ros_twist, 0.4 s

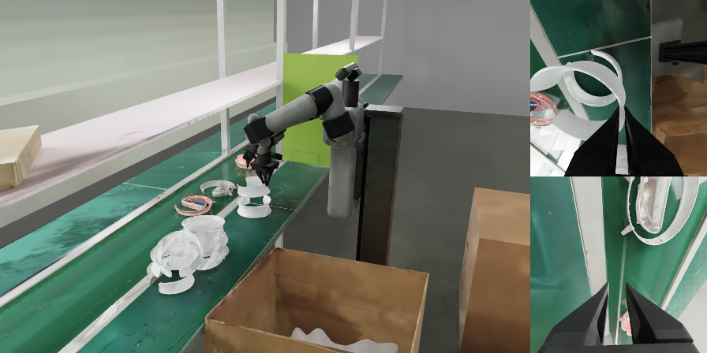R 506 -287 93, 30 0 -95, 95 4 30, 26. L 306 10 143, -5 -2 -100, -99 16 5, 8. Camera -377 1675 829, 36 -87 -34, -92 -38 0

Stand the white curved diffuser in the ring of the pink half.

right_twist: {linear: {x: 0.000, y: 0.000, z: 0.000}, angular: {x: 0.00, y: 0.00, z: 0.00}}
right_gripper: {position: 0.026}
left_twist: {linear: {x: -0.001, y: 0.002, z: 0.005}, angular: {x: 0.00, y: 0.02, z: 0.02}}
left_gripper: {position: 0.003}
